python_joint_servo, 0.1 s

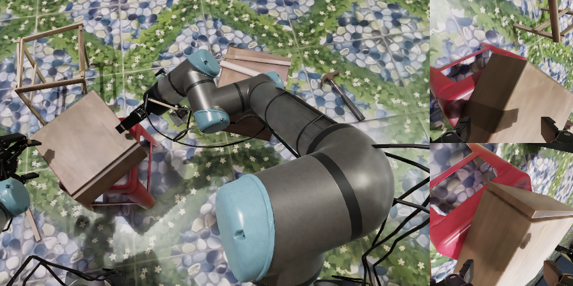R joints 111 -56 96 -134 -36 -35, 480 248 369, -26 76 -59, -74 24 63, 88. L joints 116 -95 141 -153 -123 129, 365 470 382, 46 -39 -80, 81 -19 56, 87. Camera 124 -25 1156, 36 2 -93, 3 -100 -1
right.servo_j([1.940, -0.970, 1.671, -2.332, -0.634, -0.605])
right.gripper.move(0.088)
left.servo_j([2.017, -1.650, 2.457, -2.673, -2.148, 2.248])
left.gripper.move(0.087)

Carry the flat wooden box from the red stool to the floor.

left.servo_j([2.071, -1.608, 2.498, -2.749, -2.254, 2.426])
